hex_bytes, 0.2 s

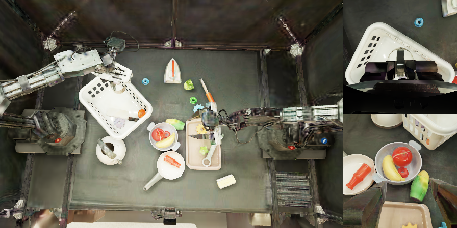R 83 853 168, -84 54 -5, -10 -6 99, 52. L -199 814 342, 3 99 16, 96 2 -28, 9. Camera 1013, 1 97 25, 100 -1 0

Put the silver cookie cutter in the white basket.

8008008008008008000007CC764808800800800FFF
